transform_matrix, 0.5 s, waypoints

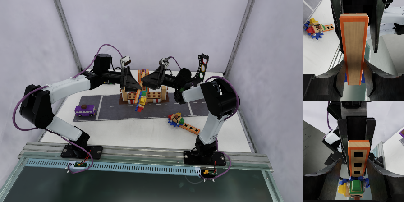R 226 2 302, 6 96 27, 52 20 -83, 48. L 198 22 279, 8 -98 -19, -52 -21 83, 31. Camera -459 -83 819, 72 5 -69, 6 -100 -1
right matrix: 0.855 0.515 0.065 0.226 -0.193 0.199 0.961 0.002 0.482 -0.834 0.270 0.302; gripper: 0.048
left matrix: 0.852 -0.517 0.084 0.198 -0.028 -0.205 -0.978 0.022 0.523 0.831 -0.190 0.279; gripper: 0.031

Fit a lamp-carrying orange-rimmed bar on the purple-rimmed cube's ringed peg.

right matrix: 0.854 0.515 0.069 0.225 -0.188 0.182 0.965 -0.027 0.485 -0.838 0.252 0.287; gripper: 0.051
left matrix: 0.847 -0.527 0.066 0.196 -0.040 -0.188 -0.981 0.022 0.530 0.829 -0.180 0.280; gripper: 0.000
